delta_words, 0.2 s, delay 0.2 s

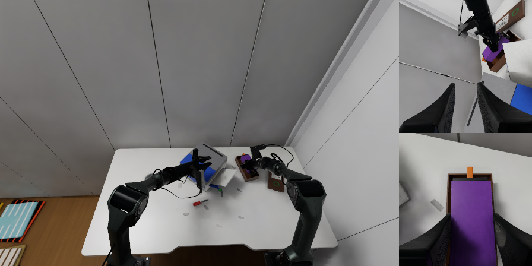R 309 903 584, -15 82 55, 96 -1 28, 50. L 62 754 495, 85 19 50, 8 87 -48, 27. Camera 985, 1 74 67, 100 -2 0

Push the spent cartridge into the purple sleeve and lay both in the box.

R right 2 down 33 near 1 cw 1 tipleft 1 close 11 L right 0 tipaway 0 open 1
